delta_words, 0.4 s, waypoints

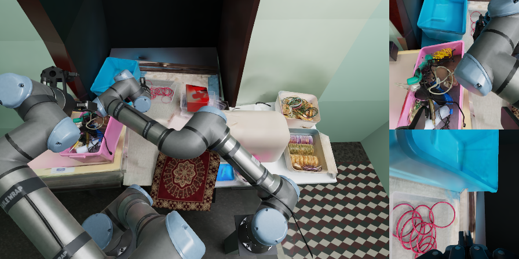R -274 908 866, -17 50 85, 0 -86 50, 4. L -393 623 475, -1 87 50, 100 0 2, 87. Camera 1050, 1 84 54, 100 -1 0

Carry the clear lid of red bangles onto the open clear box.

R right 3 down 18 away 14 tipnear 1 close 4
